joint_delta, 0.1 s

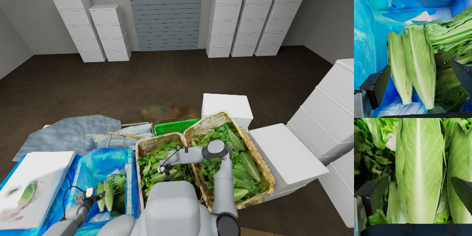R joints -144 -79 81 89 62 -26 -25, 429 95 386, 3 30 -95, 96 27 11, 85. L joints 8 34 67 -121 -93 9 -3, 276 547 476, 57 10 -82, 18 -98 0, 79. Camera -78 -18 1616, 68 -1 -73, -4 -100 -2

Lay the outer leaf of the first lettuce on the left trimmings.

R570551503576505481474501 L500500500500500500500501
